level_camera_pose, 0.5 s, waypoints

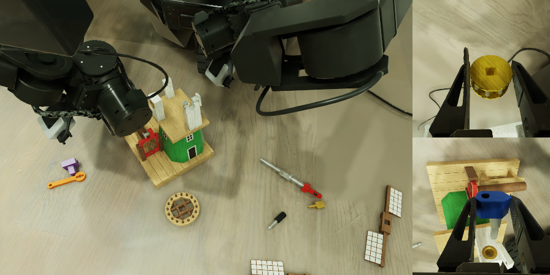R -178 447 351, -16 97 21, -58 -26 77, 33. L 112 448 476, 22 97 14, -57 1 82, 38. Camera 642, 0 82 58, 100 0 0
R455612338484597521442474577033 L528612369522597514443501582038

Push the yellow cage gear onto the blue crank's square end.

R457611339485596521446474580000 L528612369522597514444501583000
